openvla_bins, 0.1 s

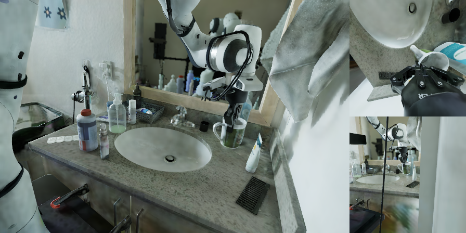R 209 46 677, -3 91 42, 57 -33 75, 5. Camera 409, 10 -92 -39

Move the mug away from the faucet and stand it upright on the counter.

128 128 128 128 128 128 0
